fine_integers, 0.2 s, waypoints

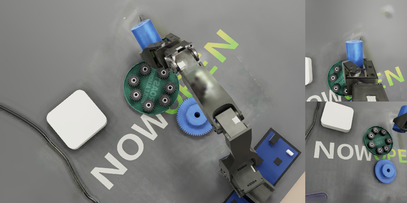R 201 -59 56, 53 -18 -83, -32 -95 0, 32. Camera 67 103 714, 12 -14 -98, -76 -65 0
20062,-5867,5632,28811,-4774,8791,3203

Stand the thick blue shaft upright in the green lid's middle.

19467,-5269,5579,28111,-9838,10734,2136
